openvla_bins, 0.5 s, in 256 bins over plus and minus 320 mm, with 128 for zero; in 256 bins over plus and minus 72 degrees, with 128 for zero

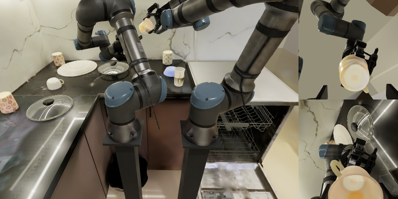R -11 -397 932, -76 27 59, 35 94 2, 72. L -71 -375 978, 75 -28 -60, 64 11 76, 87. Camera 579, -3 -82 -57

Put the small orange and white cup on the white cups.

132 132 135 125 133 126 95 128 128 128 128 128 128 255
